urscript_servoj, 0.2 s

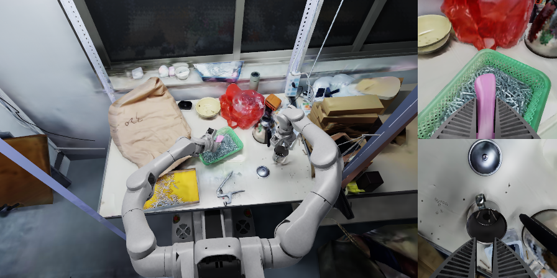R joints 28 -45 -140 -67 5 18 60, 617 -426 148, 14 -19 -97, 81 58 0, 25. L joints 17 23 77 -75 -87 45 24, 702 -52 99, 54 -34 -77, -54 -84 0, 27. Camera -136 13 1378, 56 -1 -83, -7 -100 -3
servoj([0.4850, -0.7893, -2.4354, -1.1724, 0.0943, 0.3071, 1.0546]) # right
rq_move(201) # right
servoj([0.2961, 0.4029, 1.3524, -1.3044, -1.5260, 0.7789, 0.4231]) # left
rq_move(198) # left

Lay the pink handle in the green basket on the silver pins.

rq_move(203) # right
servoj([0.2882, 0.3846, 1.3590, -1.2751, -1.5152, 0.7797, 0.4040]) # left
rq_move(255) # left
